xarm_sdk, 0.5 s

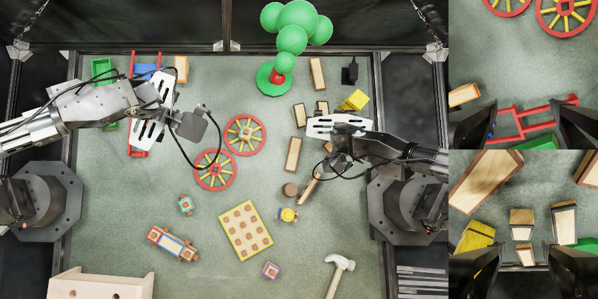R 232 -265 53, 51 0 -86, 1 100 1, 43. L 189 131 176, 10 -13 -99, -93 35 -14, 53. Camera 14 -3 861, 15 1 -99, 1 -100 0
right.set_servo_cartesian([232.2, -264.7, 52.8, 179.6, 30.5, 179.3])
right.set_gripper_position(627)
left.set_servo_cartesian([188.6, 131.0, 176.3, -172.0, -4.9, -111.4])
left.set_gripper_position(779)

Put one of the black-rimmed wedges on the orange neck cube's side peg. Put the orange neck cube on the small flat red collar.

right.set_servo_cartesian([232.3, -269.0, 50.2, 180.4, 30.5, 179.4])
right.set_gripper_position(631)
left.set_servo_cartesian([295.0, 121.1, 151.5, -172.8, 6.1, -152.4])
left.set_gripper_position(805)
